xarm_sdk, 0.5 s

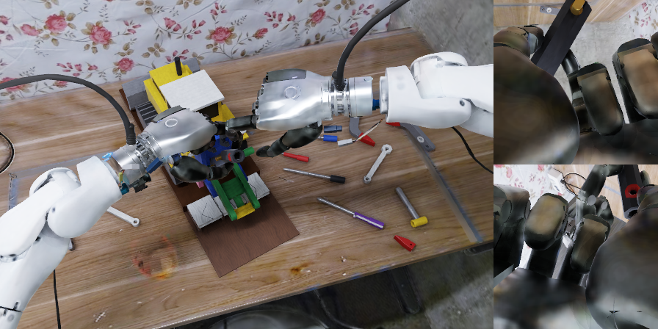R 457 -32 349, 4 55 -84, -47 -73 -50, 38, tips 49 -130 245, 51 -179 244, 48 -134 149, 70 -130 139, 78 -143 115. L 479 -9 289, -3 -67 -74, 78 -48 41, 20, tips -23 142 237, -24 170 237, -7 147 143, 14 148 139, 24 161 123. Camera 64 92 893, 54 -16 -83, -29 -96 0
right.set_servo_cartesian([456.9, -31.6, 348.9, -149.2, 13.4, -24.9])
right.set_gripper_position(345)
right.move_thumb(49.5, -129.5, 244.5)
right.move_index(51.4, -179.2, 243.8)
right.move_middle(48.3, -134.0, 149.1)
right.move_ring(70.2, -130.1, 139.0)
right.move_little(78.3, -142.9, 115.4)
left.set_servo_cartesian([479.5, -8.6, 288.8, 151.0, 32.5, 41.6])
left.set_gripper_position(176)
left.move_thumb(-23.5, 141.8, 236.5)
left.move_index(-24.3, 169.8, 236.7)
left.move_middle(-6.8, 147.5, 142.7)
left.move_ring(13.8, 148.2, 139.1)
left.move_little(24.2, 161.2, 122.7)

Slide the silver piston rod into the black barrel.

right.set_servo_cartesian([477.6, -92.7, 340.7, -146.5, 4.2, -30.8])
right.set_gripper_position(307)
right.move_thumb(50.1, -131.3, 243.9)
right.move_index(51.6, -178.6, 243.6)
left.set_gripper_position(0)
left.move_thumb(-23.6, 141.6, 236.6)
left.move_index(-24.4, 169.9, 236.7)
